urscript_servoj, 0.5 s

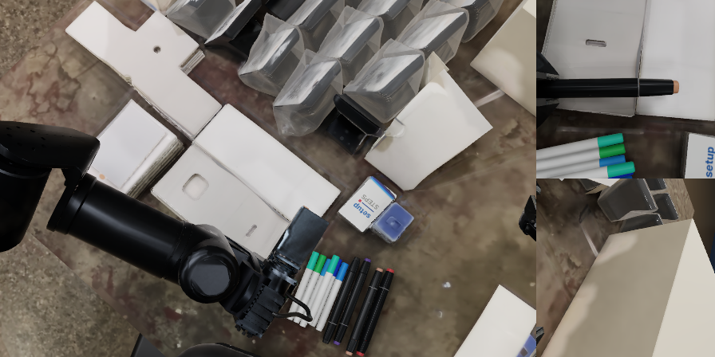R joints 11 -9 -15 -116 8 47 36, 457 -334 200, 78 20 -59, 25 -97 0, 107. L joints -42 31 -103 -109 114 9 77, 207 44 74, 16 7 -98, -23 -97 -10, 17. Camera 189 33 1093, 16 6 -99, 34 -94 0
servoj([0.1901, -0.1651, -0.2679, -2.0183, 0.1460, 0.8174, 0.6221]) # right
rq_move(0) # right
servoj([-0.7368, 0.5370, -1.8026, -1.8981, 1.9906, 0.1622, 1.3460]) # left
rq_move(214) # left

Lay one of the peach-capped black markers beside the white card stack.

servoj([-0.7900, 0.8305, -1.8291, -2.0528, 1.8629, 0.2118, 1.1144]) # left
rq_move(255) # left
